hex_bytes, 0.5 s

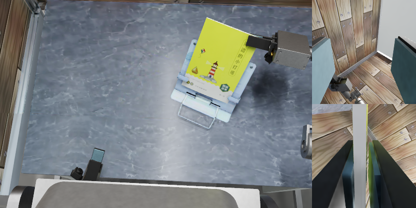R 280 737 452, -94 13 33, -34 -58 -74, 7. L -159 781 115, 32 -65 69, -1 -73 -68, 46. Camera 957, 0 94 33, 100 0 0

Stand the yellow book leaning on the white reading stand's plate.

8727F58107FC7FD809FFF80080080080080080071E
